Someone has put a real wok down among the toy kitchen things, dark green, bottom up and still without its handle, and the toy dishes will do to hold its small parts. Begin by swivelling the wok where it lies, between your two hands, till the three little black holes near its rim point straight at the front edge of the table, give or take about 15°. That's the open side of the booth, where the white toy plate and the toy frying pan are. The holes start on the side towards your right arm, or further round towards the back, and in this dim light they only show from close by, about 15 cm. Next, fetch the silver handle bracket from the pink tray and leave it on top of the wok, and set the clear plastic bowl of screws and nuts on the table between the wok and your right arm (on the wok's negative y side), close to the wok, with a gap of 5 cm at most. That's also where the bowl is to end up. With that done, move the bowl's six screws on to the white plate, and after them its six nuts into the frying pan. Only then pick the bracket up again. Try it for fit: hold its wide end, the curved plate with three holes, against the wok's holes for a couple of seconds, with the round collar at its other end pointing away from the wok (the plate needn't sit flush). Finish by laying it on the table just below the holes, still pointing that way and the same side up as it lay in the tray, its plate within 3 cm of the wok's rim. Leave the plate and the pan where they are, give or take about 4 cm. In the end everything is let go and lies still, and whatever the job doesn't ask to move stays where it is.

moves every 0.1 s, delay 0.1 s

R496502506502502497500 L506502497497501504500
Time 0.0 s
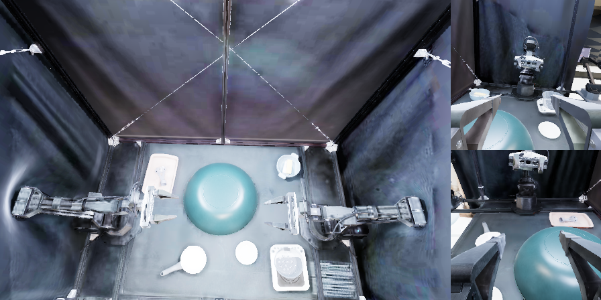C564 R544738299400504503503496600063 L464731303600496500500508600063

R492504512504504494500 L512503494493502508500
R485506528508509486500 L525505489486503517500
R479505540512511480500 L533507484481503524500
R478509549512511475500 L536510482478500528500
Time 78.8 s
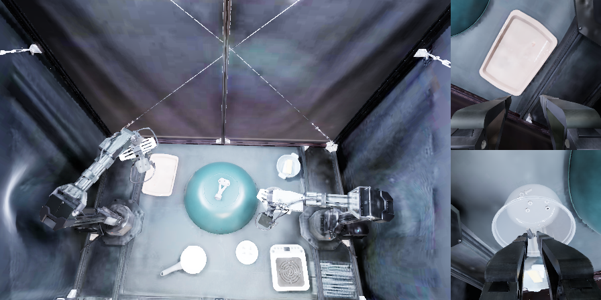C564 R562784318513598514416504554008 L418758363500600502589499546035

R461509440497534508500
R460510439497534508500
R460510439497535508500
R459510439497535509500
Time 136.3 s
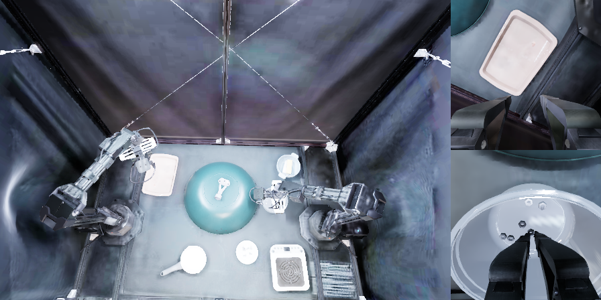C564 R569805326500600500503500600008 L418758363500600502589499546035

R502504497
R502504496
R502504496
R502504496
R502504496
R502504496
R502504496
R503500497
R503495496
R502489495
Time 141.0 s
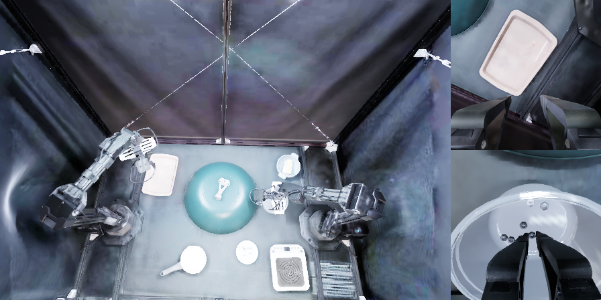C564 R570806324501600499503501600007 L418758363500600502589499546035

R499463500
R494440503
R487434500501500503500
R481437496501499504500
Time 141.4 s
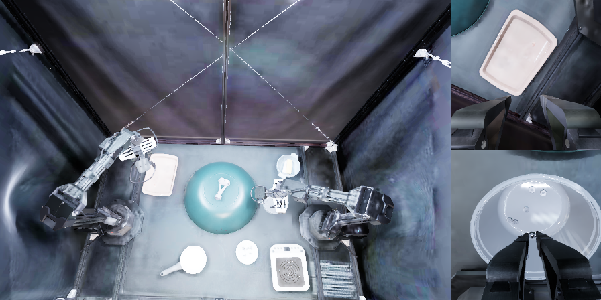C564 R570794324503600498503502600007 L418758363500600502589499546035

R462459481501497506500
R445479468501496508500
R433492458500494509500
R429497456500494509500
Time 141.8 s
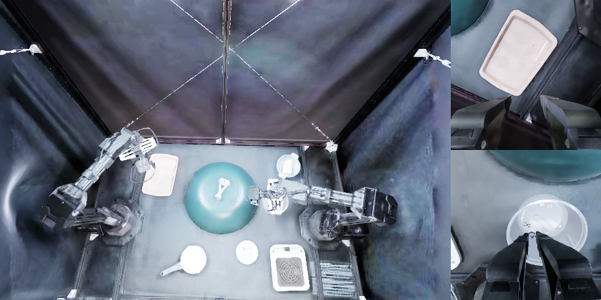C564 R557782317497600499500501600007 L418758363500600502589499546035

R428498455499495509500
R428499455499495510500
R428498455499495510500
R427497455500495511500
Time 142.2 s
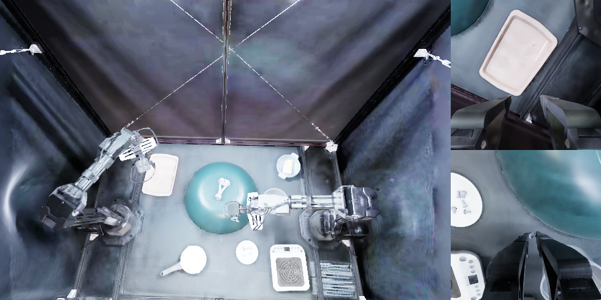C564 R533783302489599498493502600007 L418758363500600502589499546035

R428497454500494510500
R427496454499494511500
R427496454499495511500
R428495454499495511500
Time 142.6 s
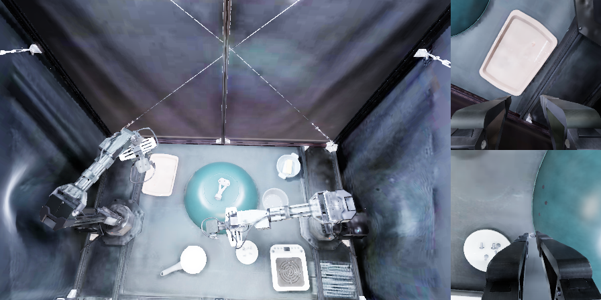C564 R509785287480598496487501599007 L418758363500600502589499546035

R428493453499495511500
R428493453499495511500
R436496457499496510500
R444501463499496509500
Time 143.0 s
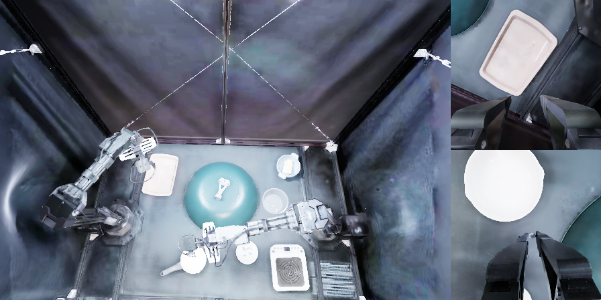C564 R485788273471596494481501598007 L418758363500600502589499546035

R462511476499498507500
R477521487499499505500
R485521494499500504500
R488515496499500504500
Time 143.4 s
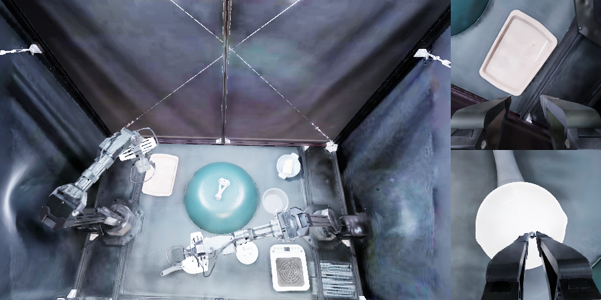C564 R474799266468595493478500597007 L418758363500600502589499546035

R491506496500500504500
R493499496500500504500
R495498496499500504500
R496499496499500503500
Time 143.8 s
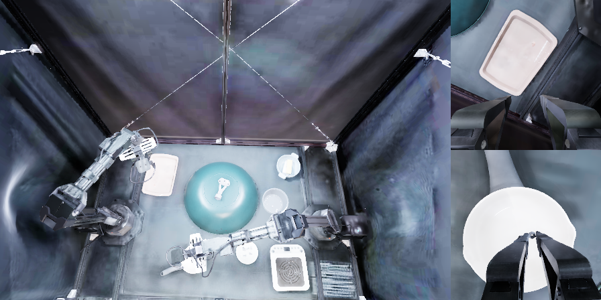C564 R472805266467594493478500597007 L418758363500600502589499546035

R497497496499500503514
R498497498500500502505
R500496497
R499496499
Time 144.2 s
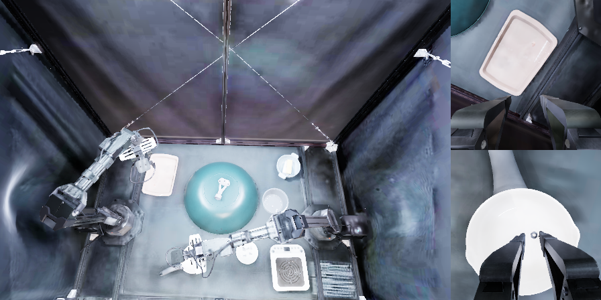C564 R472805265465593492477500597014 L418758363500600502589499546035

R499495499
R500496499
R500496499
R500496499
R500496499
R499496499
R500497499
R500496499
R500496498
R500497499
R499496499
R500497499
R502489500
R506482500
R513463501
R518446503
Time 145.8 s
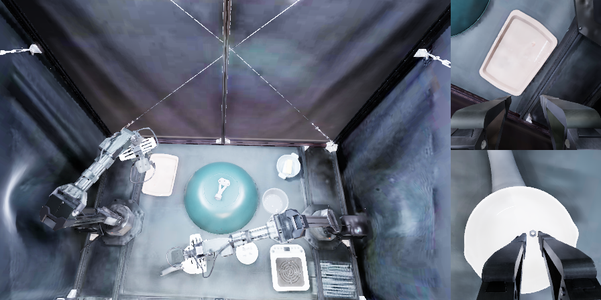C564 R473805265466594493477499597012 L418758363500600502589499546035

R526438509499500502500
R532438516499500502500
R545452529500500500500
R554464539501499499500
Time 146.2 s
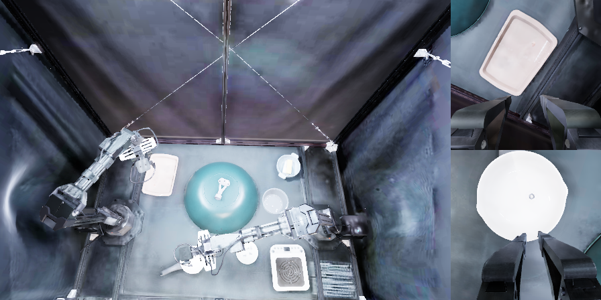C564 R485793269471595493476500597012 L418758363500600502589499546035

R558469546501499498500
R560474545501500498500
R561476544501499497500
R562478543501499497500
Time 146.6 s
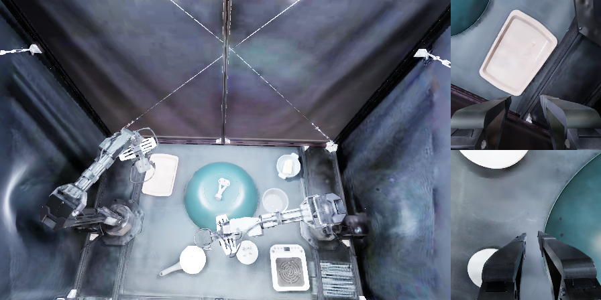C564 R506787283478597494474500596012 L418758363500600502589499546035

R563480543501499496500
R563482543502499496500
R564483543502499496500
R563484543502499496500
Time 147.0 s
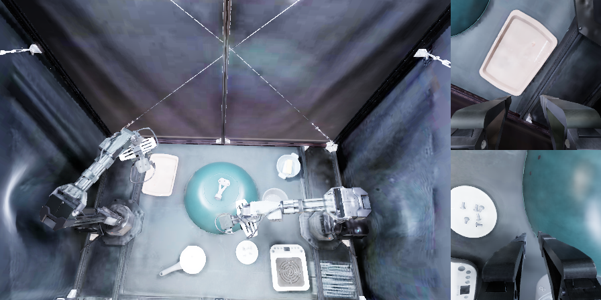C564 R529783299486599495471500596012 L418758363500600502589499546035

R563486543502500495500
R564488543502500495500
R563489542502499495505
R563490542502499495505
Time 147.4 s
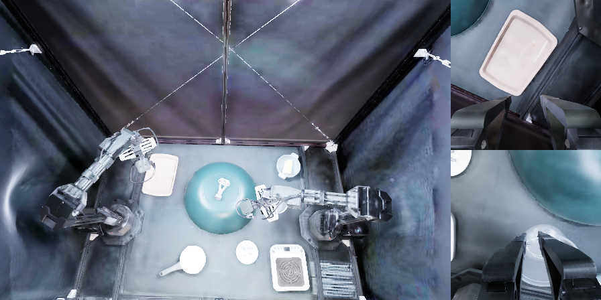C564 R551779313493600497468501595012 L418758363500600502589499546035

R546504530502500496500
R529518519
R512525507
R504525504
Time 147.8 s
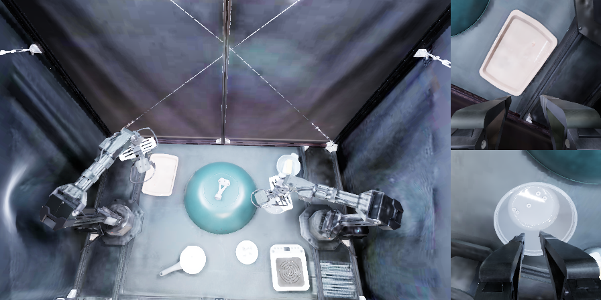C564 R566782323498600498467501594015 L418758363500600502589499546035

R501517502
R501508501
R501502501
hold
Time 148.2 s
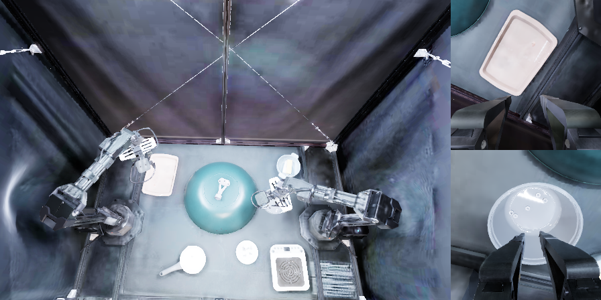C564 R567787323497600498467500594015 L418758363500600502589499546035

hold
R501507500
R500513499
R501525498499501499500
R501535496
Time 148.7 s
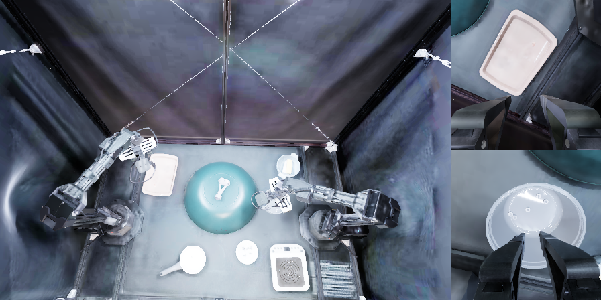C564 R567790323497600498467501595015 L418758363500600502589499546035

R500538497
R499538497
R499528497
R499517497
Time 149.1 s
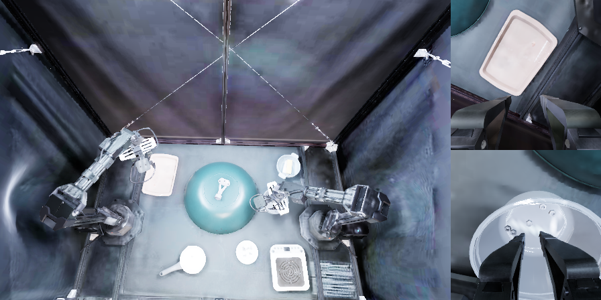C564 R567802323498600498469502595015 L418758363500600502589499546035

R500511496
R500508497
R500505497
R499502497
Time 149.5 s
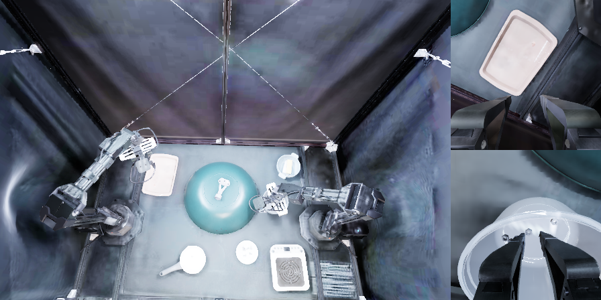C564 R567806323497600498469501595015 L418758363500600502589499546035

R501503497
R500502498
R501502497
R501502497
R501502497
R501502497
R501502497
R500502497
R501502496
R501503497
R500502497
R501502496
R501502497
R500502497500499499495
R501502497500499499495
R501502497500499499494
R501502496499499499495
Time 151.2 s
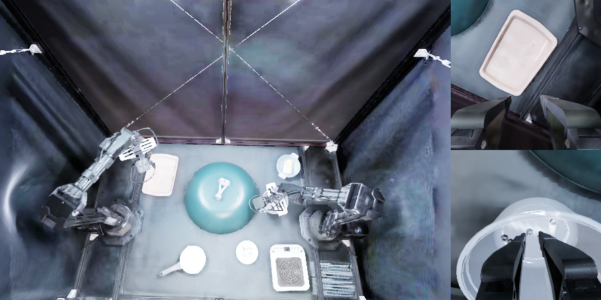C564 R567806323497600498469501595012 L418758363500600502589499546035

R500502496499499499495
R501502496499500499495
R501502496499500499495
R501502497500500499495
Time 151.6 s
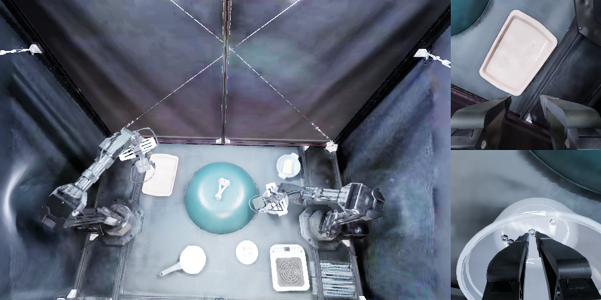C564 R567806323497600498469501595006 L418758363500600502589499546035

R502502496499500499495
R501502496499499499506
R501502496
R501502496
R501502496
R502503496
R501502497
R501502496
R501502496
R501502496
R501502496
R501495496
R501487497
R501462499
R498439502
R491433501
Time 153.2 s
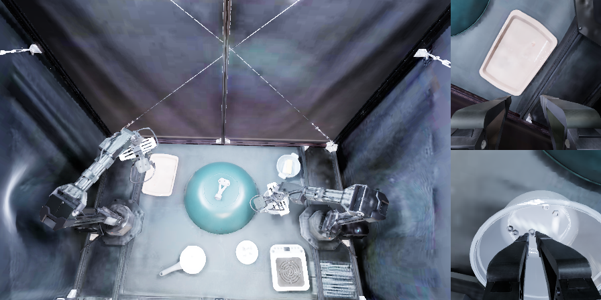C564 R568799322500600496468504595006 L418758363500600502589499546035

R486437497501500503500
R466460481500501505500
R446478466500501507500
R434491455499500508500
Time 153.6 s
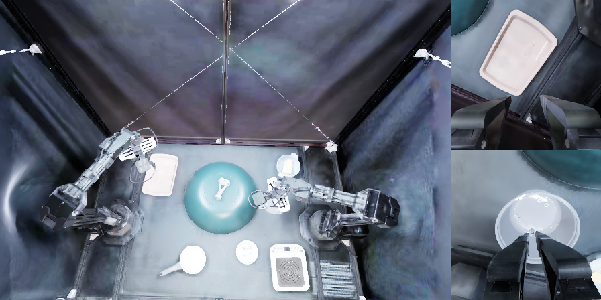C564 R561782320497600497470502595006 L418758363500600502589499546035

R430496453499500509500
R429498453498500509500
R428498452498500509500
R428497452498501509500
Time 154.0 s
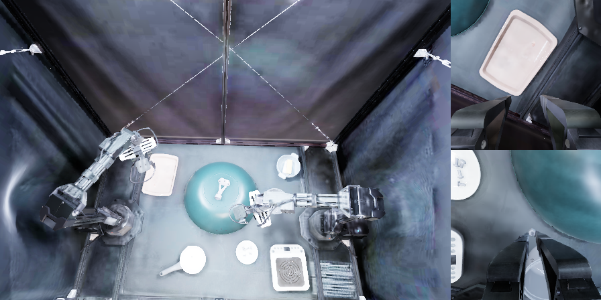C564 R538783304490599495471501596006 L418758363500600502589499546035

R428496451498501510500
R428496452498501510500
R429496452498501509500
R428494452499501510500
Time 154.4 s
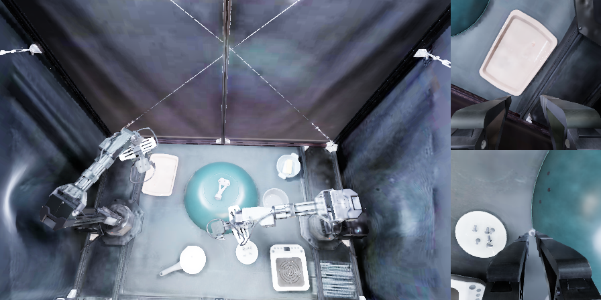C564 R514785289481598494473501596006 L418758363500600502589499546035

R429493450498501510500
R429492450498501510500
R429490449498500510500
R436495454498500510500
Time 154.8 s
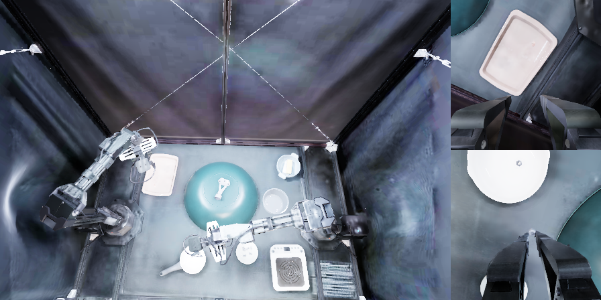C564 R490787273473596493475500597006 L418758363500600502589499546035

R444499459498501509500
R462510473499501507500
R477519484499500505500
R485518492499500504500
